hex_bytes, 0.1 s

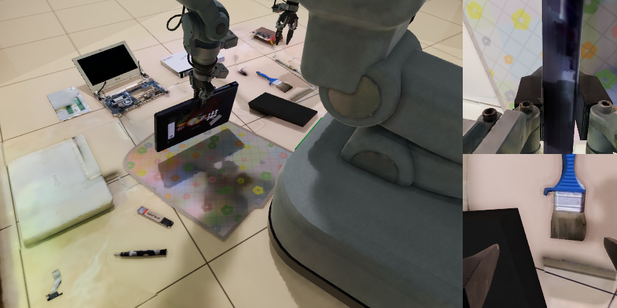R 213 585 1213, -18 95 -25, 66 30 69, 77. L -101 574 772, -16 97 20, 58 26 -77, 17. Camera 775, 0 72 70, 100 0 0

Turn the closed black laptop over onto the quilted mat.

8008008008008008003A67E97D382080D825873FFF
